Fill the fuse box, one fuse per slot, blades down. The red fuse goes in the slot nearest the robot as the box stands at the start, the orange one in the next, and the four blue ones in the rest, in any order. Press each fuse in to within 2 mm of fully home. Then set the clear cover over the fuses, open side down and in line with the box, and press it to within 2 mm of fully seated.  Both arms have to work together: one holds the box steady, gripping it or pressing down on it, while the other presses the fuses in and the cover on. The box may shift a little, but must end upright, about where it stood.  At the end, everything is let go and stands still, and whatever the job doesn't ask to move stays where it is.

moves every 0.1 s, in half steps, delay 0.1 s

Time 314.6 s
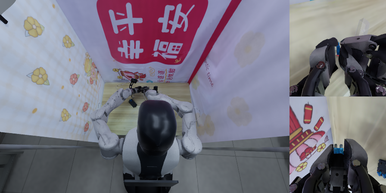C568 R492803393469571563499566425015e576733313 L489801392568556548573447457004e409739298

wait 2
L502498499500500500504
hold
L502498499
L503498497
L503500497
L503500497
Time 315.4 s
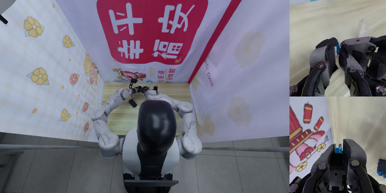C568 R492803393469571563499566425012e576733313 L489801393568556548574447458004e409739298

L503500497
L503500497
R502498499500500500514 L503500497
R503496497500500500511 L501498496
R507482473500504498507 L486496482499506510500
R511470449503508495500 L471494468498510522500
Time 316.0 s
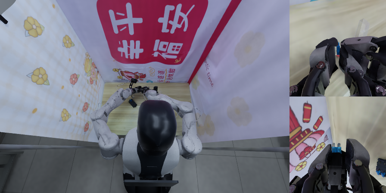C568 R492802391470571563499566425022e577733313 L490801391568557546574449456004e407737298

R496482410507510487500 L451500459496516538500
R488504385511512480500 L442504452494520548500
R464534367510494478500e477546484 L442506452491522551500
R452552370507480479500e472552479 L445506455489524551500
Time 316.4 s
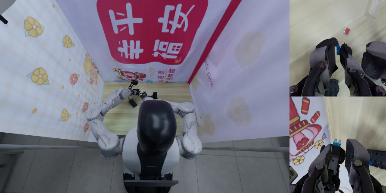C568 R489799371480568571504572431022e578736312 L480803380552578534579470447004e402731298

R453572385502464482500 L447510458487524550500
R448578394502448484500 L447512458485524550500
R461580424501446486500 L451518457482524547500e521486522
R466580446499450487500 L453522457480524547500e531494524
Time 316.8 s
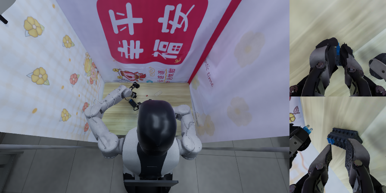C568 R477813349464569563532572439022e574742309 L470806370525595516574491434004e404725303

R482564483501470490500e492518490 L458528463480520540500
R491548504501486494500e488522489 L463532468480518536500
R500528506 L472532481488510524500
R505512505 L482532491493504513500
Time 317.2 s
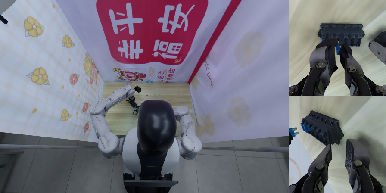C568 R473822347457570557544571445022e573744308 L464812362502600501566499425004e411724307

R507506504 L486520499496500507500
R507504504 L492510500e503494505
R507504504 L493502502
R507504504 L493500504
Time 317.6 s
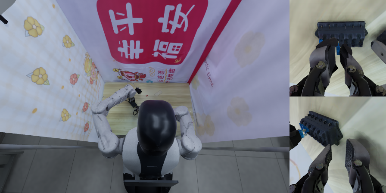C568 R473822347457570557544571445022e573744308 L463814362500600499565500424004e413724308

R507504504 L493500504
R506504501 L493500502
R504502501 L495500503
hold
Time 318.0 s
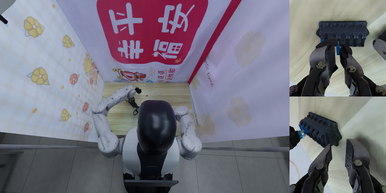C568 R474823347458571557544571445022e573744308 L462814362500600500566500425004e413724308

hold
hold
hold
R497504503498502500478 L499500498502500499490
R494506507498502500478 L499502496504500499497
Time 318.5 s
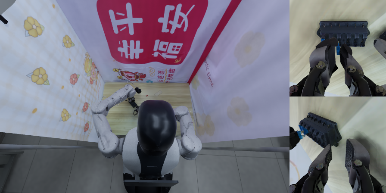C568 R474824348459571557544570444007e572744308 L462814362500600501566500425004e412724308

R487506511500500502488 L499506496
R483506510 L499508496
R488504507 L499506498
R489504503 L499506498e501488504
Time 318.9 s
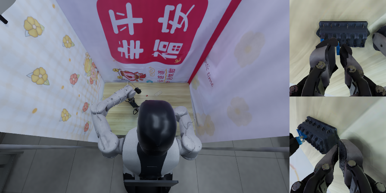C568 R473825350459571557544570444000e570745308 L462815362501600501566501425004e411724308

R491508504 L498508500e501488504
R491506502 L498504501
R497508497 L502504500
R502512492 L502504499
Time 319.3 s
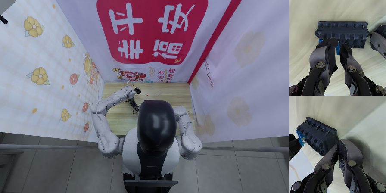C568 R472826351458570558543571444000e569745308 L462816362500600502566501425004e411723308

R504514491 L502506499
R505514489 L502504499
R504512491 L502504499
R504512491 L501502496
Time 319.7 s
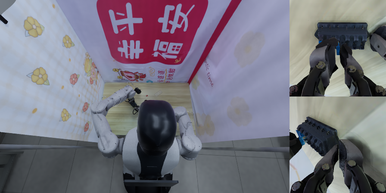C568 R472826351458570558543572445000e569746307 L462816362500600502566501425004e412723308

R504512491 L501502496
R504512491
R504512491
R504512491
R504512491
R504512491 L498502501
R504512491 L497502503501502502498
R504512491 L497502503
R504512491 L497502503
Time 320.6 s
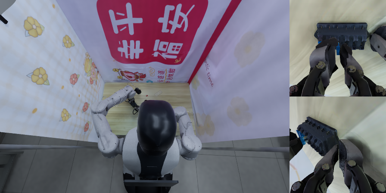C568 R472826351458570558543572445000e569746307 L462817362500600502565502424004e412723309

R504512491 L497502503
R504512491 L498502501
R504512491 L498504501
R504512491 L498506501
R504512491 L498508501e503492505
R504512491 L498508501e503492505
R504512491 L498506501
